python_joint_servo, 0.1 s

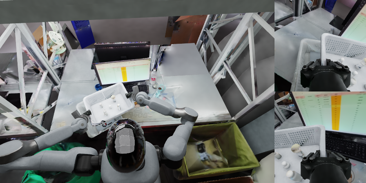R joints -6 57 -41 101 104 -33 47, 601 17 223, 62 39 -67, 39 -91 -17, 21. L joints 75 14 -7 -133 -132 -18 -40, 452 351 220, 72 8 -69, 39 -87 31, 19. Camera -136 -29 1316, 57 -4 -82, -7 -100 0
right.servo_j([-0.108, 0.992, -0.722, 1.766, 1.811, -0.575, 0.828])
right.gripper.move(0.021)
left.servo_j([1.302, 0.248, -0.119, -2.323, -2.304, -0.309, -0.695])
left.gripper.move(0.019)

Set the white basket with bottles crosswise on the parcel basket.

right.servo_j([-0.056, 1.068, -0.778, 1.712, 1.824, -0.563, 0.814])
right.gripper.move(0.000)
left.servo_j([1.225, 0.361, 0.030, -2.321, -2.361, -0.373, -0.569])
left.gripper.move(0.000)
